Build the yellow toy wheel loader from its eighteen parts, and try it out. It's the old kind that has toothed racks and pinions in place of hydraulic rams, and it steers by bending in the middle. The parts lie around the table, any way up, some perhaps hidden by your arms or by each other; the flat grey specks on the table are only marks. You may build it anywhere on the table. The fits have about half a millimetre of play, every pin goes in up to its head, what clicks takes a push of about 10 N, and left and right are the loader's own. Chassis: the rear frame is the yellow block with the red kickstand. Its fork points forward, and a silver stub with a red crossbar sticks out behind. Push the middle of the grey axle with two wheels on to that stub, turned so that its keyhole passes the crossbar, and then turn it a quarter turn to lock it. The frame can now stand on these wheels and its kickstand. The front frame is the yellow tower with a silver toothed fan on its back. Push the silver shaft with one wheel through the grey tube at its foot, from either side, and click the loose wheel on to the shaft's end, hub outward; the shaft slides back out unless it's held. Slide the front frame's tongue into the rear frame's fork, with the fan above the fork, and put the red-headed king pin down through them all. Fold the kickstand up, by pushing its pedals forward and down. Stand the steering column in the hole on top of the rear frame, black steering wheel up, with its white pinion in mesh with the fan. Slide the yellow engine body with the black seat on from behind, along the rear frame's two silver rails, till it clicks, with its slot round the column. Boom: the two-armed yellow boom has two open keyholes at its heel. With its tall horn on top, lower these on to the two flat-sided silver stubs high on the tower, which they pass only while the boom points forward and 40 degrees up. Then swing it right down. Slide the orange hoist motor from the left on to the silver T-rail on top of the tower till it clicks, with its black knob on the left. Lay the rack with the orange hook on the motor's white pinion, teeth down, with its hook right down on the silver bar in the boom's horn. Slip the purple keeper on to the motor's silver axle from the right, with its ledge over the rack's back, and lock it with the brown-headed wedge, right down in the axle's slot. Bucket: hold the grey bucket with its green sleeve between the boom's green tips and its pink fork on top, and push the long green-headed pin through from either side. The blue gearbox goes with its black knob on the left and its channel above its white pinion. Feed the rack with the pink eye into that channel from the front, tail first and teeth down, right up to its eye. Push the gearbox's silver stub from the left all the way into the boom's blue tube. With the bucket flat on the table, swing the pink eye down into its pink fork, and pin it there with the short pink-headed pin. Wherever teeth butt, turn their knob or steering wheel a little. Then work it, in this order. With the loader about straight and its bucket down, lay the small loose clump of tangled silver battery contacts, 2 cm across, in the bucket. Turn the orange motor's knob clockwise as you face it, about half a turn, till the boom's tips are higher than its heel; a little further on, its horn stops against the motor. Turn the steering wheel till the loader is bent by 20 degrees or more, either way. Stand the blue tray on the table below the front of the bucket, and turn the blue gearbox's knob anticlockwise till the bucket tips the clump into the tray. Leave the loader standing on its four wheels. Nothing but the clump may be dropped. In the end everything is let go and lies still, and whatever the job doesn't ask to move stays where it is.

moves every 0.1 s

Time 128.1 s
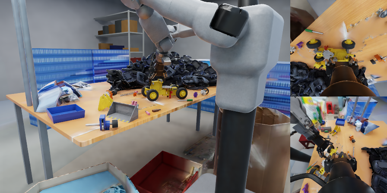C514 R510531561463583459426500567037e624452567 L518555550488586550404503472078e490448440

R502520514514499489495
R502522516514500489500
R502522517513499489500
R503524517513499488500
R503525518514500488500
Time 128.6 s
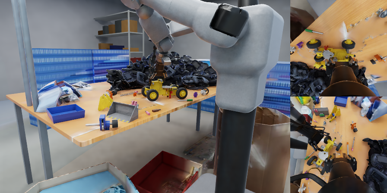C514 R511542569482596481424499565034e610448562 L518555550488586550404503472078e490448440

R503526517513500489500
R503527517513499489500
R504528518513499488500
R503527516513500488500
R502516510508500493500
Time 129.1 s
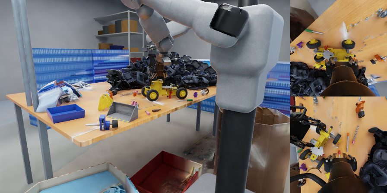C514 R512555576501600503423499564034e595448556 L518555550488586550404503472078e490448440

R503514508506500495500
R504516510508500494500
R503518506508500493500e478505487
R502513505505500495500
R501509506503500498500
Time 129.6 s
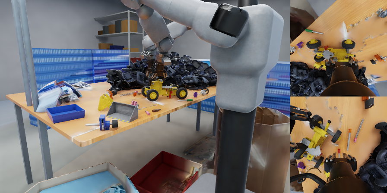C514 R513562579510599513422499563034e587450551 L518555550488586550404503472078e490448440

R502509505502500499500
R502510502
R502509501501500498500
R502509502
R501508502501501499500
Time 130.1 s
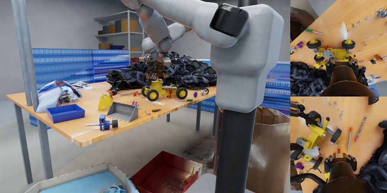C514 R514566580512598515422500563034e585452551 L518555550488586550404503472078e490448440

R502507503
R501504501
hold
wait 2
R501506501501499499500
R500511502
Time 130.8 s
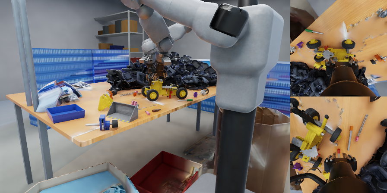C514 R514568581513598516422500563034e584454551 L518555550488586550404503472078e490448440

R500509500
R501507502
R500506502500499500500
R501508501
R501505501
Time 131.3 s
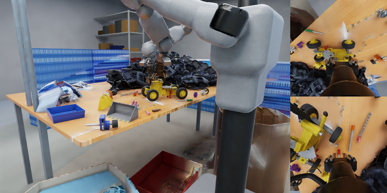C514 R515572581513598517422500562034e583456552 L518555550488586550404503472078e490448440

R501505501
R501506502
R501507502e503508506
R501506502e504508506
R501503499499501501466
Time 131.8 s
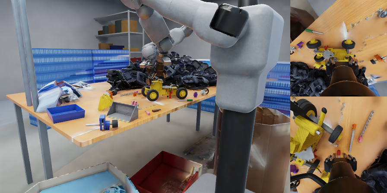C514 R515575582513598517422500562029e584459553 L518555550488586550404503472078e490448440

R500501499500500500466
R500500499500500500476
R500499499500500500485
R501499500500500500485
R500500499500500500485
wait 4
R500495500
